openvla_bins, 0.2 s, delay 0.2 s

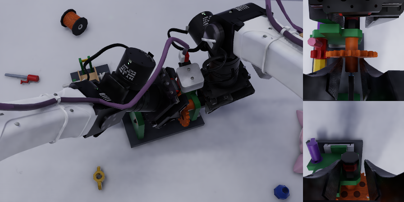R 129 -1 708, 18 40 90, 34 83 -44, 41. L 53 14 690, 76 2 65, 34 84 -42, 29. Camera 706, 5 -47 -88

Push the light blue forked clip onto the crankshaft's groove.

126 123 116 128 128 128 118 118 142 113 126 123 136 102
